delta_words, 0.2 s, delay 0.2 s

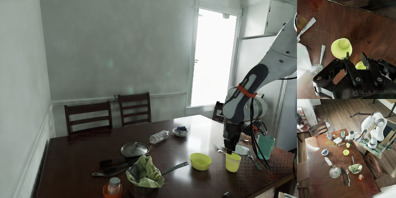R 451 443 779, 8 99 7, -76 11 -64, 38. Camera 580, 1 22 98, 100 -3 0

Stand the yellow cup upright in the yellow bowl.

R right 4 down 38 away 6 tipaway 0 open 1
